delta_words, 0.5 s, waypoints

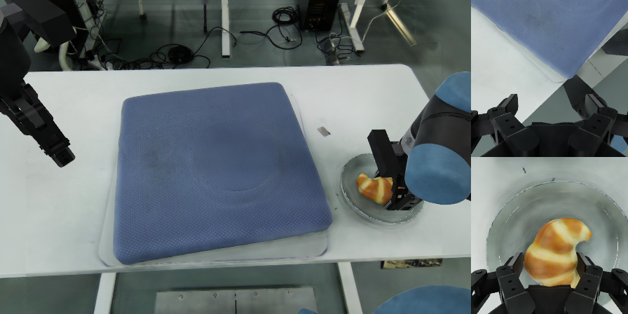R 338 586 325, 0 100 0, -2 0 100, 66. L -241 312 245, 1 100 -1, 73 -1 -68, 85. Camera 613, 1 82 58, 100 -1 0

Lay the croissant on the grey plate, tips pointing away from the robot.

R right 1 up 81 cw 1 open 14 L right 0
